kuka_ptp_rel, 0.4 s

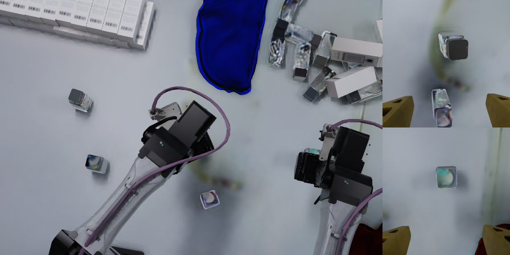R joints -9 85 80 -71 0 -8, 299 -259 188, 24 -4 -97, -2 -100 4, 66. L joints -29 94 89 -73 1 -63, 292 46 186, 18 -11 -98, 54 -82 19, 65. Camera 146 10 1259, 18 3 -98, 17 -98 0

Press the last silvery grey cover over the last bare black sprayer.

R: GRIP(66.3)
L: PTP_REL {A1 0.03, A2 0.10, A3 -0.12, A4 0.18, A5 0.18, A6 0.00}
L: GRIP(66.3)
